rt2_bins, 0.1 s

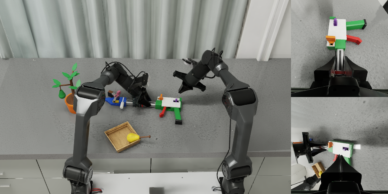R 367 -122 110, 11 48 -87, -12 -87 -49, 0. L 373 28 31, -9 -64 -77, -99 13 0, 23. Camera -653 64 1065, 71 -2 -70, -2 -100 0

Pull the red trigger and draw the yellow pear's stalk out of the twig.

0 128 128 128 128 128 128 255 128 128 128 128 128 128 153
